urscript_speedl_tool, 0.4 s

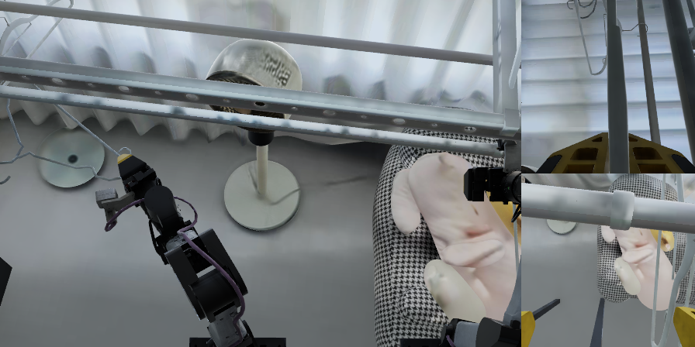R 458 1127 519, 1 88 48, 100 -1 0, 94. L -295 1246 628, -60 1 80, 1 -100 2, 6. Camera 1445, 0 90 43, 100 0 0

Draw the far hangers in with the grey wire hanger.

speedl(in_tool([0.000, 0.000, 0.000, 0.00, 0.00, 0.00]), a=5) # right
rq_move(0) # right
speedl(in_tool([0.067, -0.006, 0.093, 0.00, 0.00, 0.00]), a=5) # left
rq_move(255) # left
